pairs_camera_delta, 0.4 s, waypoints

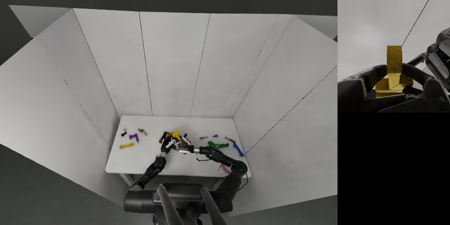R 77 189 1087, -35 -85 40, -88 44 16, 16, tips -7 131 175, -5 168 175, -9 119 109, -35 125 113, -59 129 105. L 49 184 1072, 74 -59 -33, -13 -60 79, 20, tips 7 128 179, 7 172 178, 12 121 112, 39 124 115, 64 129 106. Camera 1200, 1 -64 -77

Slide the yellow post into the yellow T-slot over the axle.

R: rotation rx=+0.1 ry=+0.0 rz=-0.1 grip=+13 thumb thumb_x=-1 thumb_y=-3 thumb_z=+1 index index_x=-1 index_y=+3 index_z=+1 middle middle_x=+0 middle_y=+0 middle_z=+0 ring ring_x=+0 ring_y=+0 ring_z=+0 | L: position x=+0 y=+1 z=+2 rotation rx=+0.3 ry=-0.2 rz=-0.4 grip=-20 thumb thumb_x=+0 thumb_y=+0 thumb_z=+0 index index_x=+0 index_y=+1 index_z=+0
